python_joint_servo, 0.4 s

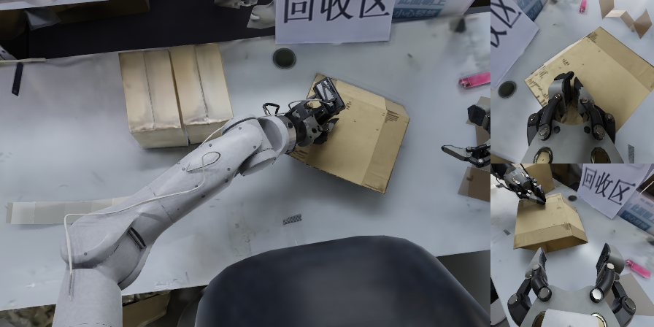R joints -32 5 4 -84 -35 -44 -29, 398 -436 163, 64 67 -39, 72 -70 -1, 100. L joints 29 -84 -14 -69 40 -11 -22, 466 -196 112, 29 -81 -51, -94 -34 0, 0. Camera 191 34 969, 22 -3 -97, -12 -99 0
right.servo_j([-0.551, 0.080, 0.075, -1.473, -0.611, -0.763, -0.514])
right.gripper.move(0.100)
left.servo_j([0.507, -1.463, -0.249, -1.198, 0.699, -0.197, -0.390])
left.gripper.move(0.000)

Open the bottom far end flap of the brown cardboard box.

right.servo_j([-0.529, 0.189, 0.114, -1.612, -0.476, -0.710, -0.350])
right.gripper.move(0.121)
left.servo_j([0.530, -1.433, -0.242, -1.243, 0.713, -0.176, -0.381])
